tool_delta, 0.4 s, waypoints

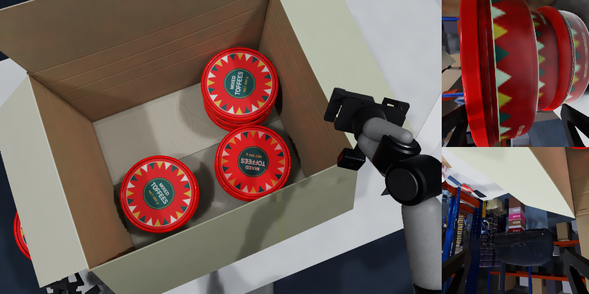R 273 730 236, 16 71 68, -97 1 22, 89. L -465 1200 -129, -15 18 97, 4 98 -18, 88. Camera 1356, 0 98 19, 100 0 0

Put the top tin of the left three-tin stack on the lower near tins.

R500500500500500500501 L498492541504499501502
